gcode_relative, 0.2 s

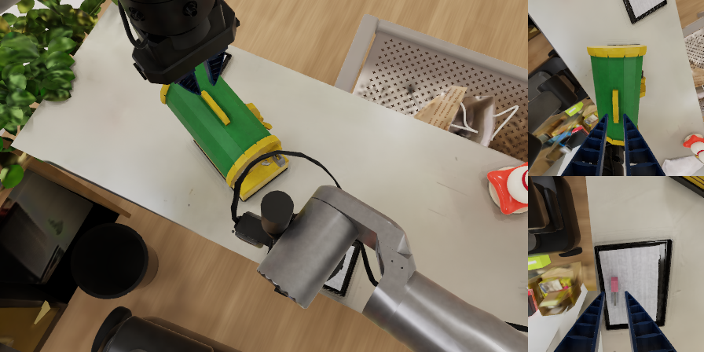R 303 -196 55, 1 0 -100, 100 -9 1, 25. L 451 11 291, 1 -3 -100, 85 -52 2, 19. Camera 228 -157 758, 27 10 -96, 35 -94 0

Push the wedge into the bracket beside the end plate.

T1 G91 G1 X0.1 Y-0.2 Z-1.2 A0.0 B0.0 C0.0 S24.4
T2 G91 G1 X0.0 Y0.0 Z0.0 A0.0 B0.0 C0.0 S19.0
